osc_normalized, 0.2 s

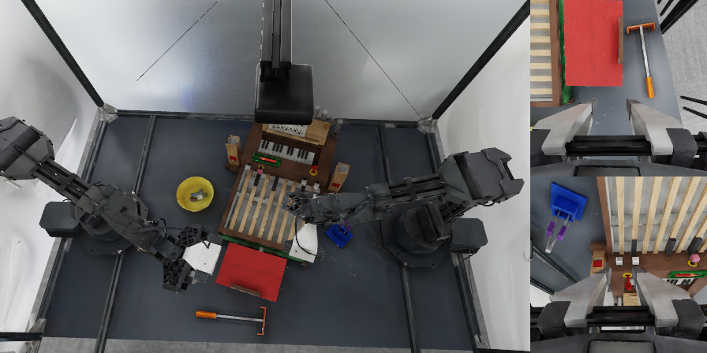R 15 -124 206, 34 -8 -94, 24 97 0, 27. L -150 145 204, -11 -41 -91, -97 25 0, 37. Camera -283 6 998, 43 0 -90, 4 -100 2

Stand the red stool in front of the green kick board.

done
